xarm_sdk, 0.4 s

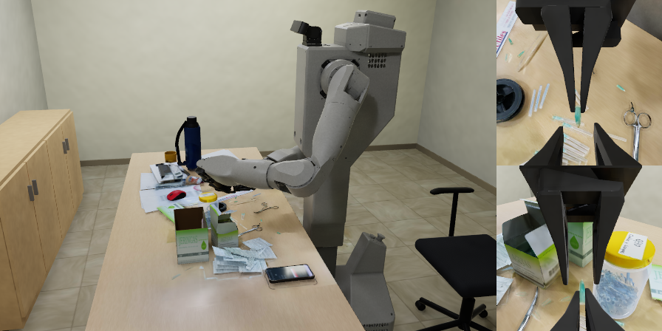R 407 34 156, 70 69 -18, 70 -72 -1, 5. L 432 59 159, -52 -50 -69, -70 71 1, 25. Camera 574 1788 904, -12 -93 -34, -99 12 0
right.set_servo_cartesian([407.5, 34.3, 155.7, -178.3, -79.7, 42.5])
right.set_gripper_position(45)
left.set_servo_cartesian([431.9, 58.9, 158.6, 179.5, -46.5, -135.2])
left.set_gripper_position(240)

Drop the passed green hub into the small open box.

right.set_servo_cartesian([407.5, 34.4, 155.8, -178.5, -79.7, 42.7])
right.set_gripper_position(0)
left.set_servo_cartesian([432.1, 56.7, 159.1, 179.7, -46.8, -135.6])
left.set_gripper_position(84)
